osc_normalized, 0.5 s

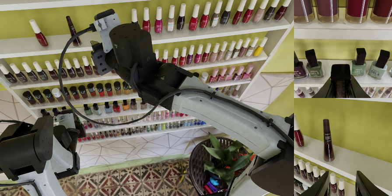R 396 105 350, 87 48 -15, 48 -87 1, 31. L 402 289 -29, 95 2 -32, 3 -100 0, 16. Camera -28 40 677, 57 -9 -82, -15 -99 0

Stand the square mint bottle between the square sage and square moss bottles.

[0.053, 0.142, 0.062, 0.000, 0.014, 0.017, 0.36, 0.050, 0.063, -0.129, 0.001, 0.009, 0.000, 0.79]
